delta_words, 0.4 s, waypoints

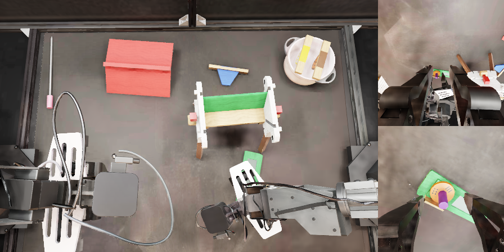R 127 673 -26, -1 100 1, -42 -2 91, 55. L -141 462 -8, 30 95 0, -1 0 100, 21. Camera 705, -1 98 20, 100 1 0

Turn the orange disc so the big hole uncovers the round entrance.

R right 3 up 10 near 2 tipnear 1 cw 10 tipright 1 close 8 L right 0 tipaway 0 open 1
